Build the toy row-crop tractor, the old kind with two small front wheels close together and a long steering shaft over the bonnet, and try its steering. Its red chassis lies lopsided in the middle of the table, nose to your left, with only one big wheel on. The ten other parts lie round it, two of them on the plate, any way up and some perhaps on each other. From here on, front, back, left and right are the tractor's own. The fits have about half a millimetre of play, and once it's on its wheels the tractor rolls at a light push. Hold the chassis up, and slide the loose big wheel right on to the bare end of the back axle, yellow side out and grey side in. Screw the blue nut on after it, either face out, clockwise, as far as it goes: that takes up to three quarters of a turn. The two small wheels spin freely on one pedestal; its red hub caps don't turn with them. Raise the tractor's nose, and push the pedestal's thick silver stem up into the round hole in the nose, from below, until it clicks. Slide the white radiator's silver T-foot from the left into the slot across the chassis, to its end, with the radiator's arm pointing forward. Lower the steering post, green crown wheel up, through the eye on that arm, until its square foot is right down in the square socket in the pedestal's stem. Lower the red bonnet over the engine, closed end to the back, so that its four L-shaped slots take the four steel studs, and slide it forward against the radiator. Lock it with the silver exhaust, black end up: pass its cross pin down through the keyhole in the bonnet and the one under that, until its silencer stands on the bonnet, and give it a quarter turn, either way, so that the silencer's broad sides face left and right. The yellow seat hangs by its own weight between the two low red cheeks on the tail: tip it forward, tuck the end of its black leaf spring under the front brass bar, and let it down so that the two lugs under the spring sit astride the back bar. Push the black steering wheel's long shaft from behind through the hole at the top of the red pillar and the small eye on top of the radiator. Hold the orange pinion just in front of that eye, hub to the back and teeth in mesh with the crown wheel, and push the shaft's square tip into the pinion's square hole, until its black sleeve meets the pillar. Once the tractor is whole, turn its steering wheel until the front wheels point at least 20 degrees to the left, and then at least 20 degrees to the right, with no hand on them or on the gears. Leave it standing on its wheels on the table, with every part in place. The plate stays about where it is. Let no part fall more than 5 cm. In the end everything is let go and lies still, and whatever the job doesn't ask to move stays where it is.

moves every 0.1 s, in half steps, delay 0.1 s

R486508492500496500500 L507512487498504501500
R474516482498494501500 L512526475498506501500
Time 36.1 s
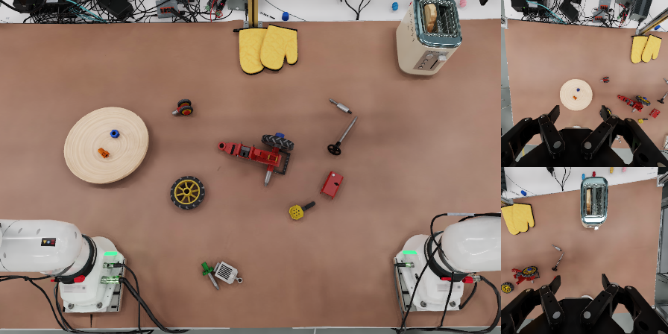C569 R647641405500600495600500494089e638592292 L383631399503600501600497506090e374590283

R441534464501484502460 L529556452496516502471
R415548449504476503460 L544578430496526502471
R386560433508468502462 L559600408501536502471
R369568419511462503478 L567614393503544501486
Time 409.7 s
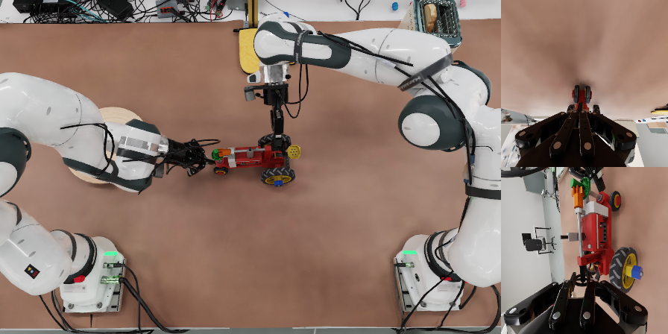C569 R520720352507564424497577564027e596633332 L467743346574567504494500600000e394596296

R492516481503504505500
R492510489503502505500
R493504495503502505500
R493502499503502505500
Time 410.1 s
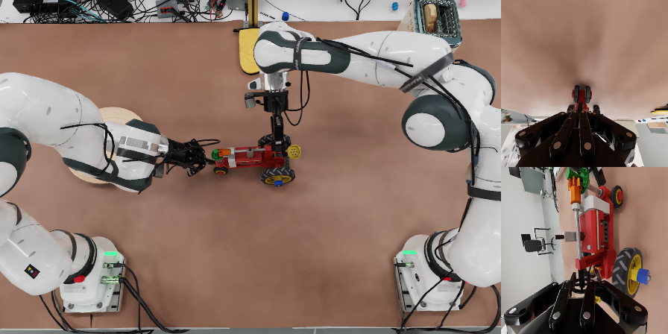C569 R520723348507564424498576564027e596631331 L467743346574567504494500600000e394596296

R492502502503502505500
R492502502501502506500
R492502502501502506500
R490502503501502506500
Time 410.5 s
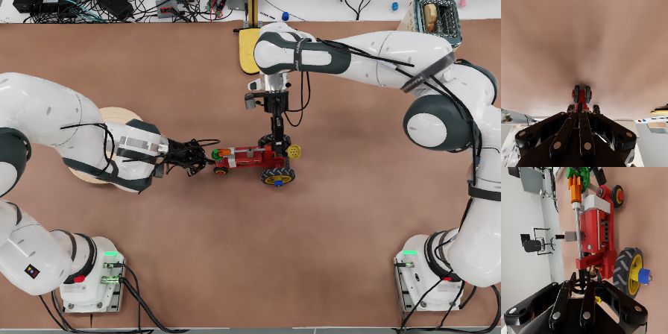C569 R520723348506565424498576565027e597630330 L467743346574567504494500600000e394596296

R493500504
hold
hold
hold
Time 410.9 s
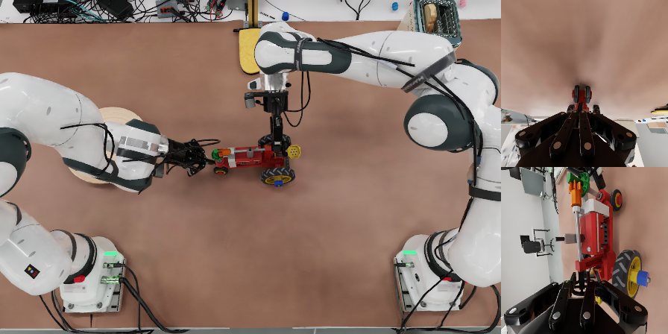C569 R519723348504565424497576565027e597630330 L467743346574567504494500600000e394596296

R500500500500498500472
R499502498500500500472
R499502498500500500475
R499500498500500500487
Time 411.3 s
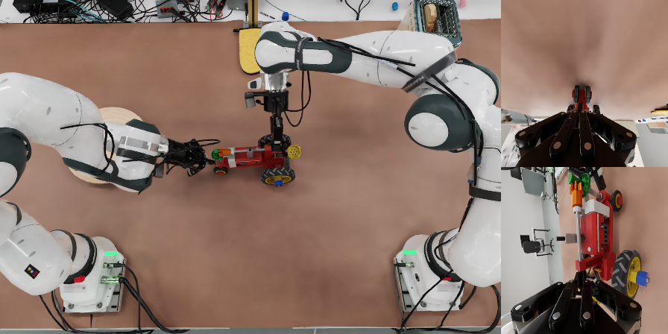C569 R519723349504565424496576565012e597630330 L467743346574567504494500600000e394596296

R500500500500500500488
R500500500500500500487
hold
R500500500
hold
R500500500
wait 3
R500500500
L498500501
R500500500 L497500499
L489494501
L482488501502498499500
L472474499
L466458496
L472440490504502498500
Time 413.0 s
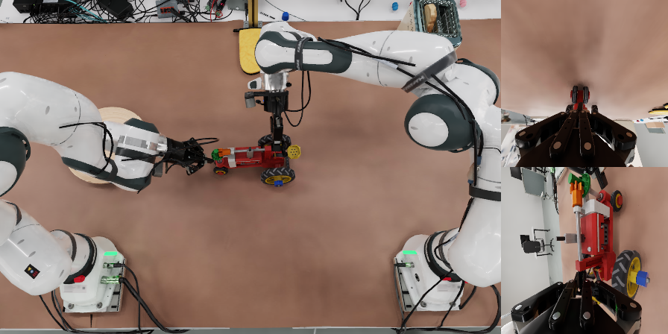C569 R519723349504565424496576565012e597630330 L466742347574567505493500600000e393596296

L482424487
L491418487
L497418486
L500432484
